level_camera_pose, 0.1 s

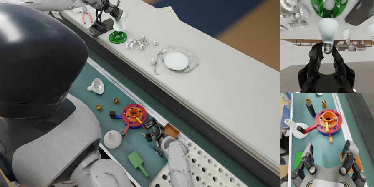R 51 923 323, -49 57 66, 81 0 59, 98. L -123 524 810, 40 77 50, -78 0 63, 26. Camera 1065, 0 85 52, 100 0 0
R513731331451557566581500559098 L469631453540577550422500563026

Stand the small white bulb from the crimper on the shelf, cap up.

L479631465540577550422500562000
